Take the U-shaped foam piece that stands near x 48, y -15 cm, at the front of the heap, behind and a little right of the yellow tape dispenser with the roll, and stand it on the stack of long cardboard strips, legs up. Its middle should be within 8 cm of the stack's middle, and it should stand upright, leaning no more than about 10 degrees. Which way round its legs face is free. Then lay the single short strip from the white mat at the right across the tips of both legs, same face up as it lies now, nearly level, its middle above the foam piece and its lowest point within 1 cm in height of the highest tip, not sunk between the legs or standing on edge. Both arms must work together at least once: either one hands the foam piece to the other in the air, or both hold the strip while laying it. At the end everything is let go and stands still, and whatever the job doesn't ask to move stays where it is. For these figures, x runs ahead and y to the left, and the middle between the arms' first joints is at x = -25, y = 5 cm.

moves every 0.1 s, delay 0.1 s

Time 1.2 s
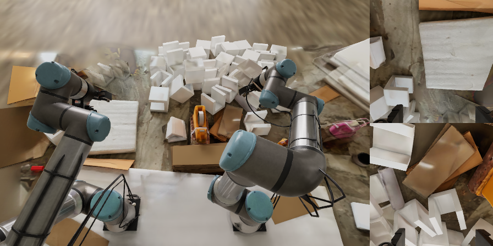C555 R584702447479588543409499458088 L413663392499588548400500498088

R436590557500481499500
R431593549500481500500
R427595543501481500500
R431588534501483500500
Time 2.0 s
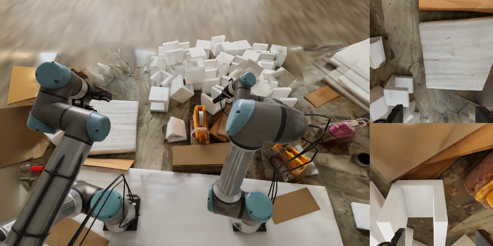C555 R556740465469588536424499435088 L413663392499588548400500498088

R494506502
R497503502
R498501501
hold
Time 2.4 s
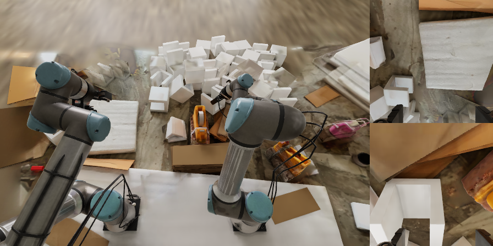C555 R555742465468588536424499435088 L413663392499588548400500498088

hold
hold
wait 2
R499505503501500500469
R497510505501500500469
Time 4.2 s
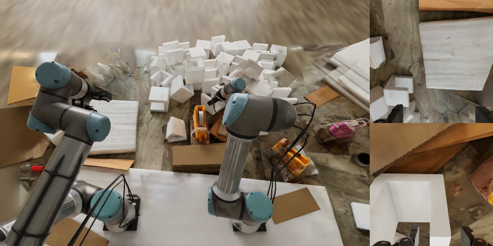C555 R549754472468587536424500434056 L413663392499588548400500498088

R497510504501500500460
R498506503501500500460
R499504501500500500460
R499502500
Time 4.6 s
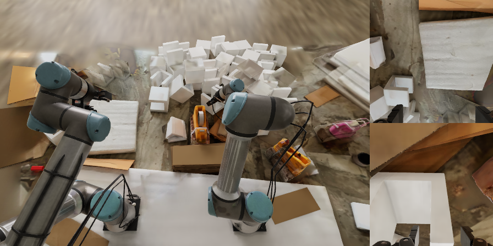C555 R549756473468587537424500434049 L413663392499588548400500498088

R500502500500500500460
R500501500500500500466
R500501500500500500478
R500500500500500500480
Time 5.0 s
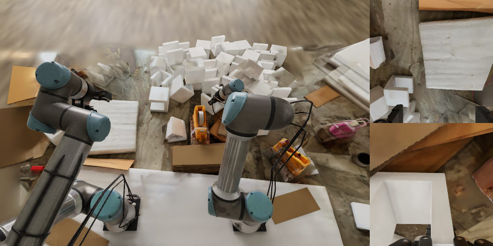C555 R548757473468587537424500434020 L413663392499588548400500498088

R500500500500500500481
R500500500500500500481
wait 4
R500494499
R500488498
R500482498
R500477498
R500477498
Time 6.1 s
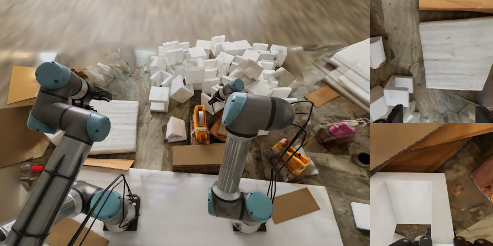C555 R548754473468587537424500434020 L413663392499588548400500498088

R500476498
R501475498
R501474498
R501473498
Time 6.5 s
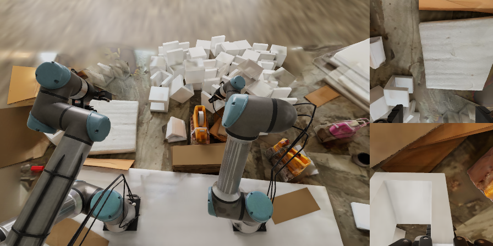C555 R548749472468587537424500434020 L413663392499588548400500498088

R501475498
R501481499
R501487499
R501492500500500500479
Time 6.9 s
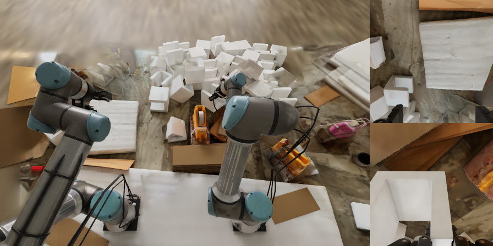C555 R548744471468587537425500434017 L413663392499588548400500498088

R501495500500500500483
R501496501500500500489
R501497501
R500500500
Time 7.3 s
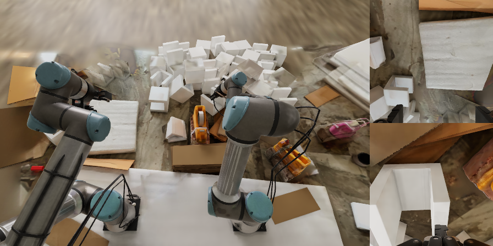C555 R548743471468587536425500434001 L413663392499588548400500498088

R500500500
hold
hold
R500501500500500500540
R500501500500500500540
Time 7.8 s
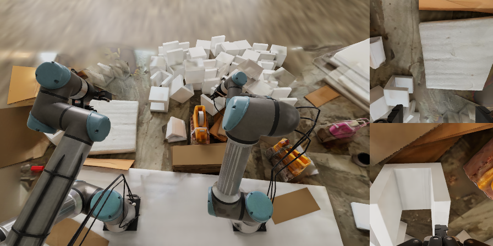C555 R548743472468587537425500434001 L413663392499588548400500498088

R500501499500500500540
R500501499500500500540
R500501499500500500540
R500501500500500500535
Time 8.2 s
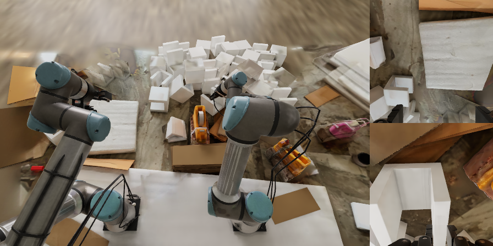C555 R548743471468587537425500434036 L413663392499588548400500498088

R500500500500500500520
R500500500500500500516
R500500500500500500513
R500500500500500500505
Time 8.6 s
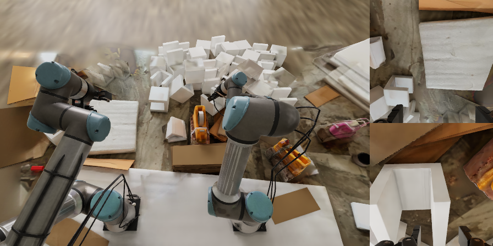C555 R548743471468587537425500434056 L413663392499588548400500498088

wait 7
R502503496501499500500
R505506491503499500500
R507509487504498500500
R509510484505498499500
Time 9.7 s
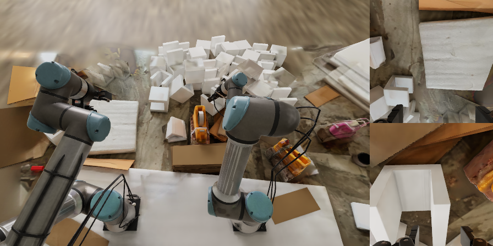C555 R549744470468587537425501434056 L413663392499588548400500498088

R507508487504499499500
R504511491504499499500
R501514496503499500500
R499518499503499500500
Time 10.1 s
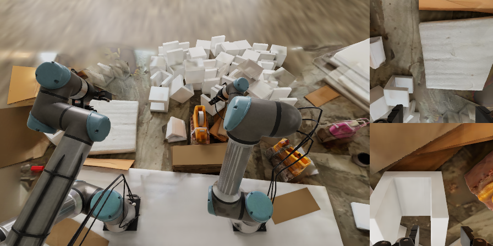C555 R551747467468586540426504433056 L413663392499588548400500498088

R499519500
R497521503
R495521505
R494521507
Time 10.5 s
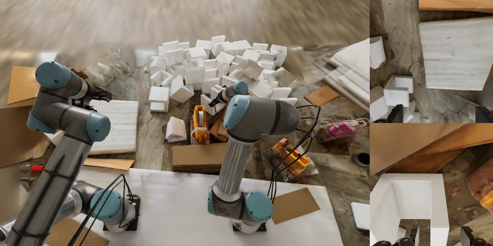C555 R551751468468585542426505433056 L413663392499588548400500498088

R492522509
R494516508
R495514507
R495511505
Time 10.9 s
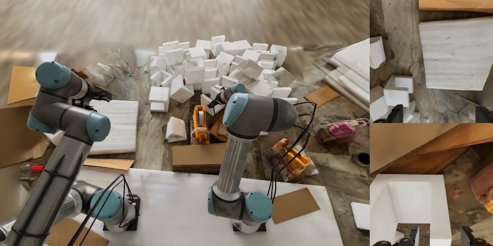C555 R549756469468585542426505433056 L413663392499588548400500498088

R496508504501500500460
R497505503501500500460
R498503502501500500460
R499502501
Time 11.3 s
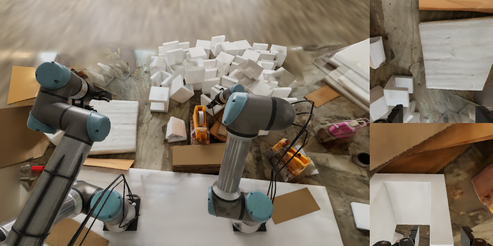C555 R548757470468585542426505433049 L413663392499588548400500498088

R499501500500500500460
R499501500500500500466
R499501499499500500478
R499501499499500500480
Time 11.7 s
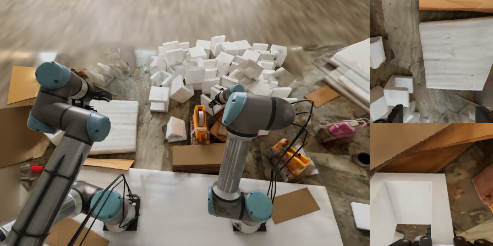C555 R548757470468585542426505433020 L413663392499588548400500498088

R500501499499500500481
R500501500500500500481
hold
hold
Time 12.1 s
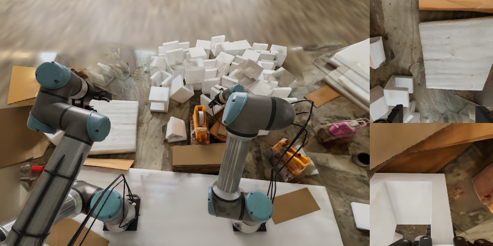C555 R548758470467585542426505433020 L413663392499588548400500498088

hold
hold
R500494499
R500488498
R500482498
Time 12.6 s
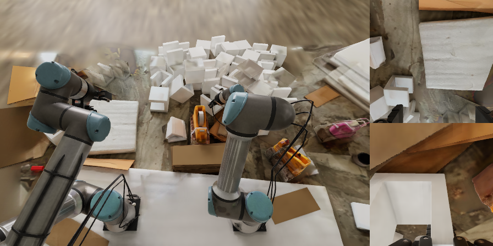C555 R548758470468585542426505433020 L413663392499588548400500498088

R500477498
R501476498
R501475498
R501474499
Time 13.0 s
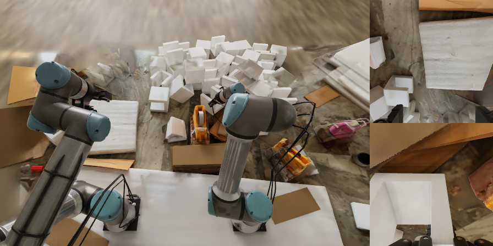C555 R548753469467585542426505433020 L413663392499588548400500498088

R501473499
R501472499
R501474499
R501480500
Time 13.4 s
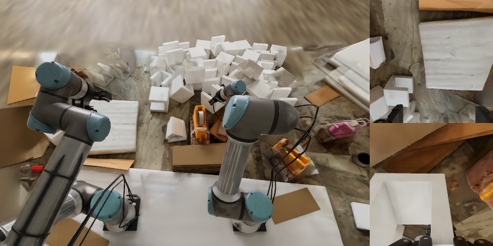C555 R548748469468585542426505433020 L413663392499588548400500498088

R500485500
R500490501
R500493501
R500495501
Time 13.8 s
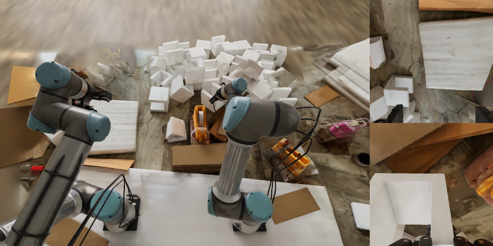C555 R548745469468585542426505433020 L413663392499588548400500498088

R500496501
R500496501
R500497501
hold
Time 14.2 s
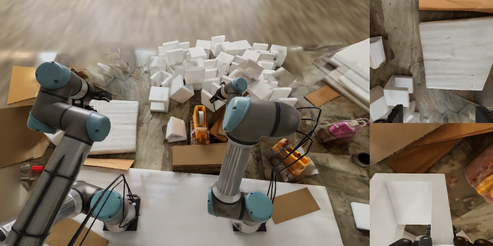C555 R548744469468585542426505433020 L413663392499588548400500498088

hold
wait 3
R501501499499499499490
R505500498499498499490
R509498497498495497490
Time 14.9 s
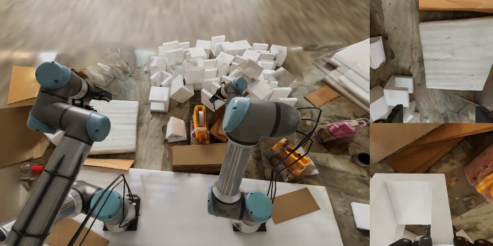C555 R548744469467585542426505432020 L413663392499588548400500498088

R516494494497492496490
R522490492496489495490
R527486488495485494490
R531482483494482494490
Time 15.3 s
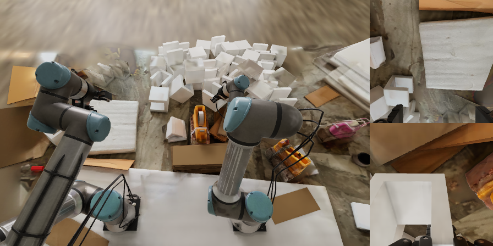C555 R552742467468587537432506427020 L413663392499588548400500498088

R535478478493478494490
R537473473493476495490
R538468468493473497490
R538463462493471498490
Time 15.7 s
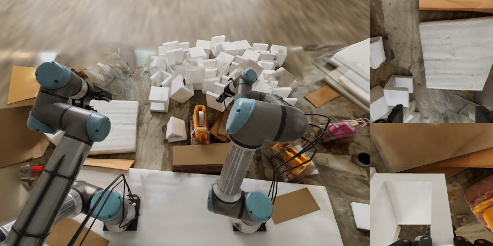C555 R560737462466590526447504416020 L413663392499588548400500498088

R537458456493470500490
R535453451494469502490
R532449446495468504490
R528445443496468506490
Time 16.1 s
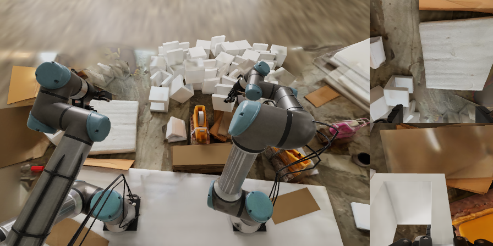C555 R569727452462592511470499405020 L413663392499588548400500498088

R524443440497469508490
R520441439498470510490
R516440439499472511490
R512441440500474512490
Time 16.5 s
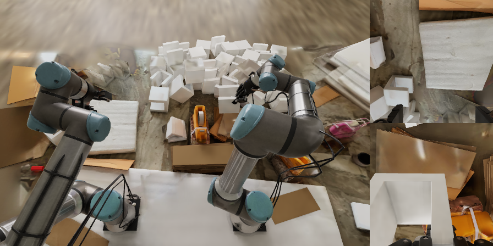C555 R576713438454589498495495400020 L413663392499588548400500498088

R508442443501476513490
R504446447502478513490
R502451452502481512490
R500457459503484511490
